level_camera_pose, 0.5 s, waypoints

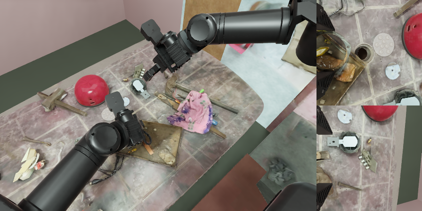R -6 592 571, -25 87 44, 76 -11 64, 92. L -125 697 346, -22 93 30, 88 5 48, 78. Camera 752, 0 83 56, 100 0 0
R498648393475587544576489564092 L469674336478593530588505548078

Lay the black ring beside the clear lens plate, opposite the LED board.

R498648393475587544576489564091 L436674349480588543590499545057
